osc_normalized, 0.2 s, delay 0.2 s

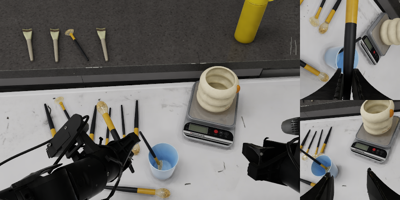R 229 -211 253, 73 32 -61, 20 -95 -25, 39. L 249 35 203, 56 -37 -74, 36 -70 62, 10. Camera 8 -8 717, 59 -2 -81, -4 -100 0

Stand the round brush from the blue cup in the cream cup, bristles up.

[0.078, 0.127, 0.043, 0.061, 0.105, 0.054, 0.23, 0.032, 0.021, -0.013, 0.136, -0.141, -0.111, 1.00]
